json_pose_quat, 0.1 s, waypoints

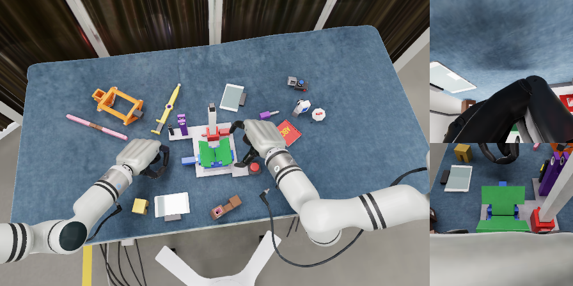R 380 -77 85, 0 76 -65, 100 -1 -1, 85, tips -24 79 127, -34 149 136, -30 86 77, -42 86 60, -61 81 54. L 368 112 40, -26 -61 -75, 93 -38 -2, 0, tips 6 96 101, 31 103 134, 31 83 84, 45 84 67, 61 81 58. Camera 147 10 760, 35 -5 -93, -14 -99 0
{"right": {"position": [0.380, -0.077, 0.085], "rotation": [0.296, -0.646, -0.639, -0.294], "gripper": 0.085, "thumb": [-0.024, 0.079, 0.127], "index": [-0.034, 0.149, 0.136], "middle": [-0.030, 0.086, 0.077], "ring": [-0.042, 0.086, 0.060], "little": [-0.061, 0.081, 0.054]}, "left": {"position": [0.368, 0.112, 0.040], "rotation": [0.190, 0.775, 0.524, -0.298], "gripper": 0.000, "thumb": [0.006, 0.096, 0.101], "index": [0.031, 0.103, 0.134], "middle": [0.031, 0.083, 0.084], "ring": [0.045, 0.084, 0.067], "little": [0.061, 0.081, 0.058]}}

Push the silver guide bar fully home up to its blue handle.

{"right": {"position": [0.380, -0.077, 0.086], "rotation": [0.296, -0.646, -0.639, -0.295], "gripper": 0.091, "thumb": [-0.024, 0.080, 0.127], "index": [-0.034, 0.148, 0.136]}, "left": {"position": [0.374, 0.106, 0.027], "rotation": [0.226, 0.728, 0.578, -0.292]}}
